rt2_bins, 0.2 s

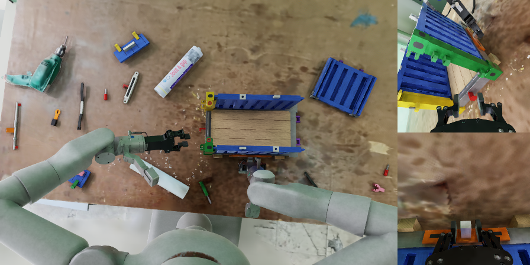R 317 -139 42, 28 2 -96, -14 99 -2, 32. L 352 95 106, 26 -91 -33, -60 11 -79, 31. Camera 265 32 1150, 12 2 -99, 16 -99 0

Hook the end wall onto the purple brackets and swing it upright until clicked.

0 128 128 132 128 128 128 139 128 128 128 128 128 128 141
